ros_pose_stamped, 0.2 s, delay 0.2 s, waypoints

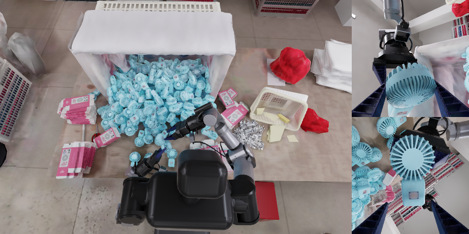R 329 108 327, -25 78 -58, -82 14 55, 70. L 278 111 262, 52 -72 45, 55 -12 -83, 72. Camera -8 58 1348, 41 0 -91, 2 -100 1
right_pose: {position: {x: 0.3290, y: 0.1082, z: 0.3269}, orientation: {x: -0.481, y: 0.747, z: 0.443, w: 0.117}}
right_gripper: {position: 0.0699}
left_pose: {position: {x: 0.2775, y: 0.1107, z: 0.2620}, orientation: {x: -0.062, y: 0.521, z: -0.744, w: 0.414}}
left_gripper: {position: 0.0724}

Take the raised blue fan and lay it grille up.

right_pose: {position: {x: 0.3171, y: 0.1283, z: 0.3142}, orientation: {x: -0.483, y: 0.763, z: 0.409, w: 0.132}}
right_gripper: {position: 0.0595}
left_pose: {position: {x: 0.2773, y: 0.1109, z: 0.2616}, orientation: {x: -0.062, y: 0.519, z: -0.744, w: 0.415}}
left_gripper: {position: 0.0316}
